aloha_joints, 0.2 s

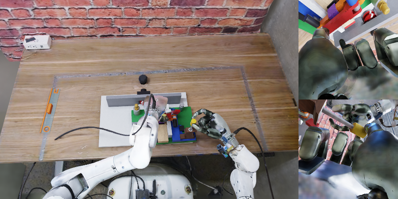R joints -76 -12 12 -91 34 31 54, 390 -175 218, 0 87 49, -100 0 -1, 17, tips 43 -147 237, 44 -173 237, 32 -140 150, 53 -143 142, 67 -149 120. L joints 31 22 66 -126 88 60 -67, 465 -69 157, 11 -30 -95, 99 9 9, 34, tips -8 144 239, -7 189 237, 4 149 142, 22 154 132, 41 162 118. Camera 0 22 1123, 48 -2 -88, -5 -100 0
[0.543, 0.386, 1.157, -2.208, 1.528, 1.039, -1.166, 0.36, -0.008, 0.144, 0.239, -0.007, 0.189, 0.237, 0.004, 0.149, 0.142, 0.022, 0.154, 0.132, 0.041, 0.162, 0.118, -1.328, -0.215, 0.209, -1.586, 0.595, 0.542, 0.942, 0.18, 0.043, -0.147, 0.237, 0.044, -0.173, 0.237, 0.032, -0.140, 0.150, 0.053, -0.143, 0.142, 0.067, -0.149, 0.120]

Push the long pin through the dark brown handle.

[0.543, 0.386, 1.157, -2.208, 1.528, 1.039, -1.166, 0.38, -0.008, 0.144, 0.239, -0.007, 0.188, 0.237, 0.004, 0.149, 0.142, 0.022, 0.153, 0.132, 0.041, 0.162, 0.118, -1.317, -0.211, 0.207, -1.557, 0.598, 0.557, 0.954, 0.00, 0.043, -0.147, 0.237, 0.044, -0.173, 0.237, 0.032, -0.140, 0.150, 0.053, -0.143, 0.142, 0.067, -0.149, 0.120]
